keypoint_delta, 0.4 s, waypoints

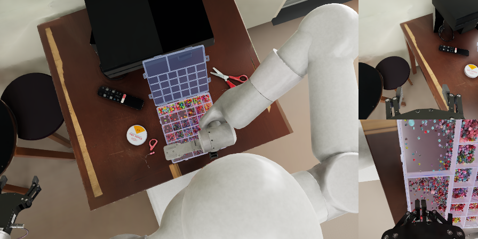R 97 1089 92, 0 100 0, -28 0 96, 2. L -392 824 -19, 0 59 81, 100 1 -1, 71. Camera 1108, 0 99 16, 100 0 0

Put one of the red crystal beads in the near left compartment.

R500506496503500492497500508
